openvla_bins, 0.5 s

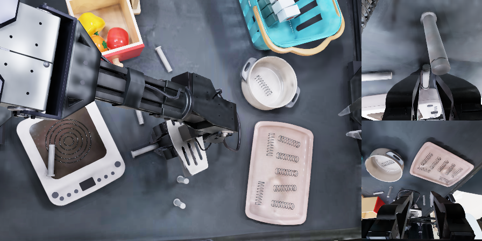R 309 5 627, -63 23 74, 31 95 -3, 32. L -51 52 705, -52 23 82, 35 93 -4, 10. Camera 715, 22 -10 -97

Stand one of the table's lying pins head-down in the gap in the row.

128 128 128 128 128 128 136 136 125 99 125 151 125 0
